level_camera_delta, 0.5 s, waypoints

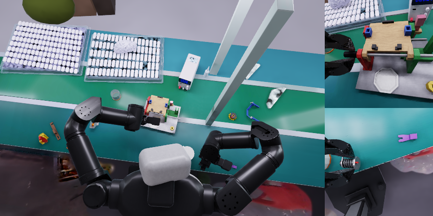R 256 1343 103, 7 99 -15, -45 -10 -89, 27. L -136 1282 441, 4 86 50, -19 50 -85, 18. Camera 1389, 0 94 34, 100 0 0

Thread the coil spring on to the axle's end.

R500489507502499499473 L500500500500500500482
